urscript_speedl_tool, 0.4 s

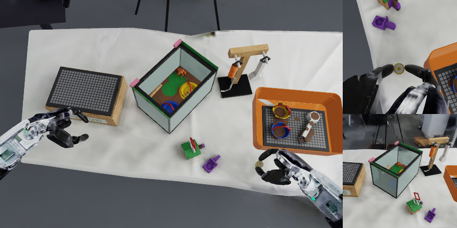R 239 714 136, -51 83 23, 41 0 91, 17, tips 20 3 148, 12 46 144, 0 30 93, -13 21 91, -33 33 92. L -230 661 221, 76 64 11, -15 0 99, 34, tips 19 9 148, 29 64 138, 28 31 78, 40 30 74, 52 31 72. Camera 770, 0 93 37, 100 0 0

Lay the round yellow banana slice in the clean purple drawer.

speedl(in_tool([0.082, -0.041, 0.060, 0.27, -0.01, -0.40]), a=5) # right
rq_move(219) # right
set_thumb([0.000, 0.000, 0.000]) # right
set_index([0.000, 0.000, 0.000]) # right
set_middle([0.000, 0.000, 0.000]) # right
set_ring([0.000, 0.000, 0.000]) # right
set_little([0.000, 0.000, 0.000]) # right
speedl(in_tool([0.000, 0.000, 0.000, 0.00, 0.00, 0.00]), a=5) # left
rq_move(157) # left
set_thumb([0.000, 0.000, 0.000]) # left
set_index([0.000, 0.000, 0.000]) # left
set_middle([0.000, 0.000, 0.000]) # left
set_ring([0.000, 0.000, 0.000]) # left
set_little([0.000, 0.000, 0.000]) # left
